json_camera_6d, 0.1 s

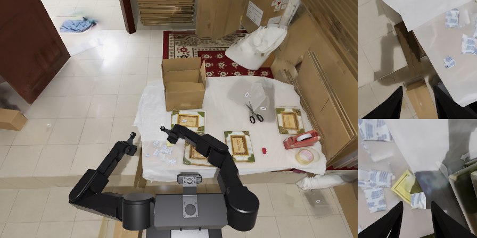R -45 149 1465, -18 45 87, 46 -75 48, 38. L -301 198 1359, 17 21 96, 91 35 -23, 42. Camera 1344, 0 -55 -83
{"right": {"position": [-0.045, 0.149, 1.465], "rotation": [-0.868, -0.490, 0.074, 0.462, -0.746, 0.480], "gripper": 0.038}, "left": {"position": [-0.301, 0.198, 1.359], "rotation": [0.381, -0.916, 0.129, 0.910, 0.346, -0.231], "gripper": 0.042}}

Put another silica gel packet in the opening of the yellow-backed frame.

{"right": {"position": [-0.042, 0.154, 1.471], "rotation": [-0.869, -0.489, 0.078, 0.452, -0.720, 0.526], "gripper": 0.038}, "left": {"position": [-0.301, 0.198, 1.359], "rotation": [0.381, -0.916, 0.129, 0.910, 0.345, -0.231], "gripper": 0.043}}
